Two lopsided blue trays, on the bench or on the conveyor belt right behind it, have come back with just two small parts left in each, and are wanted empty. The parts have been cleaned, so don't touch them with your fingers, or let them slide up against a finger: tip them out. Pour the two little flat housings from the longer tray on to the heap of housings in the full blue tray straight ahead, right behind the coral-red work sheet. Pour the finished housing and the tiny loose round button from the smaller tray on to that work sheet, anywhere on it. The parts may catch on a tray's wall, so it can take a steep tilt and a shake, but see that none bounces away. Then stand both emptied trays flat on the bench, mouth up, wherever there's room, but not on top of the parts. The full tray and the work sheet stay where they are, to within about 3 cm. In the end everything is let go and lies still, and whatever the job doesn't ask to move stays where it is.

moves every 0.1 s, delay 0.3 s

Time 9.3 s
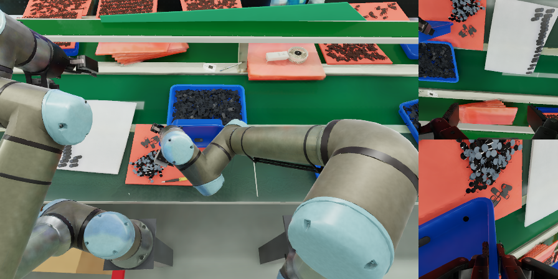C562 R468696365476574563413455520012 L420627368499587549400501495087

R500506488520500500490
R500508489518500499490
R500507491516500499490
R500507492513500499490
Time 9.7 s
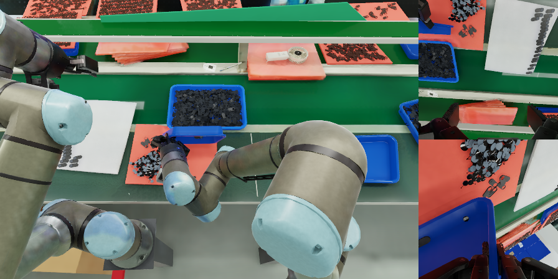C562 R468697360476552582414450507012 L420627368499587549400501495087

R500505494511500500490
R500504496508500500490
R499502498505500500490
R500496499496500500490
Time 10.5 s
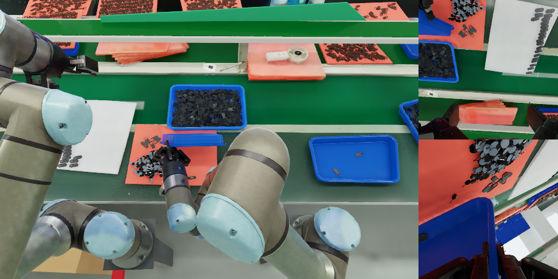C562 R468701356476532592413450494012 L420627368499587549400501495087

R500492499487500500490
R500481499476500501490
R500481499477500501490
R500482499477500501490
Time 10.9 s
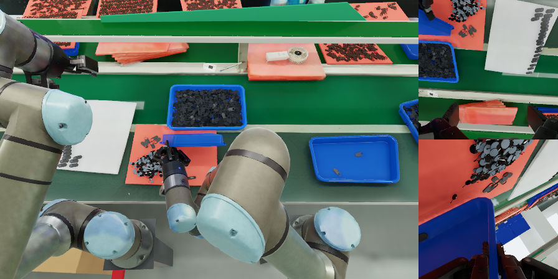C562 R468701356476536590413450497012 L420627368499587549400501495087

R500483499477500501490
R500483499477500501490
R500483499477500501490
R500484499477500501490
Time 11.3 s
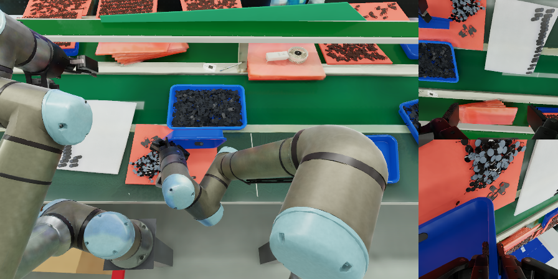C562 R469695356476561576413452511012 L420627368499587549400501495087

R500484499477500501490
R500485499477500501490
R499485499477500500490
R499486499477500500490
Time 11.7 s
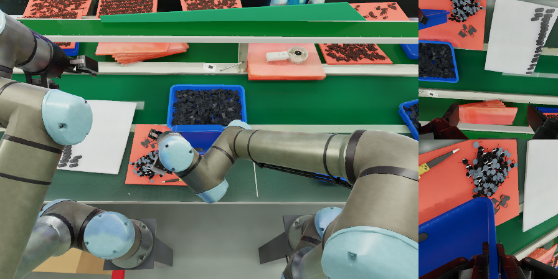C562 R469691355476579557413457523012 L420627368499587549400501495087

R500486498477500500490
R500486498477500501490
R500487498477500501490
R499492500486500501490
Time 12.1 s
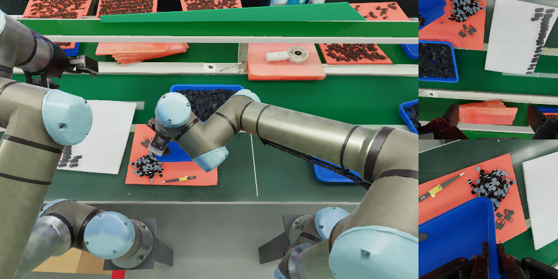C562 R468686355477592532412467535012 L420627368499587549400501495087

R500497500494500500490
hold
hold
hold
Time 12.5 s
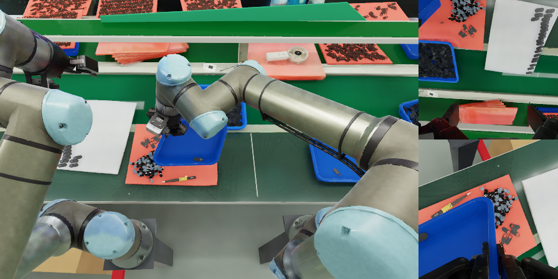C562 R468682354477597506413477543012 L420627368499587549400501495087

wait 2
R502501499500497500490
R504502498499494500490
R506504497499491500490
R507505496498489500490
R509507494499486501490
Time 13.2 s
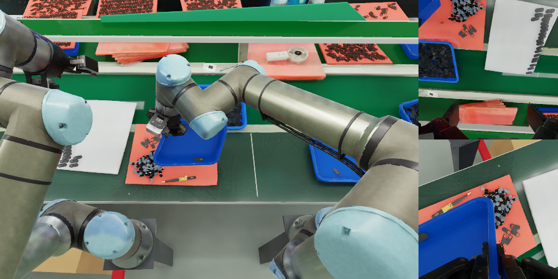C562 R469682354478597506412477542012 L420627368499587549400501495087

R511508493498483501490
R512509492498481502490
R512509492498480502490
R513509491498479504490
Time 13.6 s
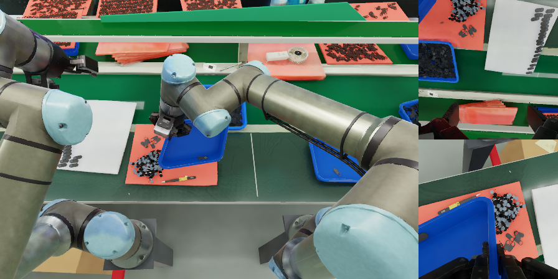C562 R471685353477597500407478528012 L420627368499587549400501495087

R513508490498478504490
R513508490498477506490
R512508489499476506490
R512508489499476508490
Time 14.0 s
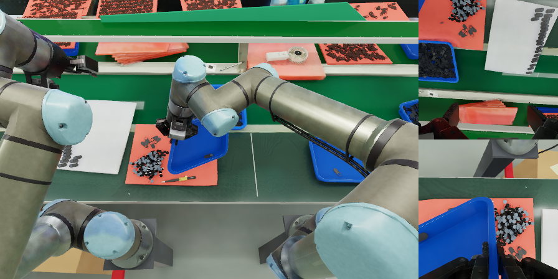C562 R476688350475596491403475504012 L420627368499587549400501495087

R511507489499476508490
R511506489499477509490
R510505489500478509490
R510504489501480510490
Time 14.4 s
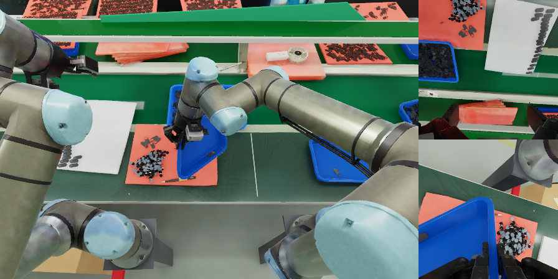C562 R480691346472594481408468476012 L420627368499587549400501495087

R509504490501481510490
R508503491501482511490
R506502492501483510490
R506501492502485510490
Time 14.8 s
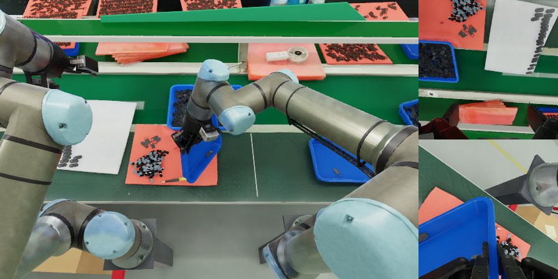C562 R484693342467590473423458453012 L420627368499587549400501495087

R505501493502487509490
R504501494502490508490
R503501496501492506490
R502500496501494504490
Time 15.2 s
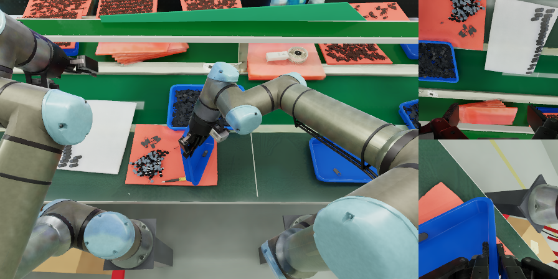C562 R486694340462586466440450438012 L420627368499587549400501495087

R502500498501496503490
hold
hold
hold
